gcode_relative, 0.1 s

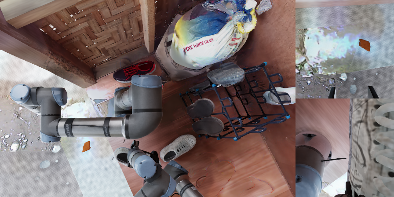R -16 74 295, -23 13 -96, -63 -78 4, 5. L -311 420 274, -15 -22 -96, -5 -97 23, 43. Camera 143 207 1368, 3 7 -100, 90 -43 0

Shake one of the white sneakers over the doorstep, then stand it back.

T1 G91 G1 X20.6 Y2.2 Z-17.2 A0.7 B-1.7 C5.0 S0.0
T2 G91 G1 X0.0 Y0.0 Z0.0 A0.0 B0.0 C0.0 S43.6
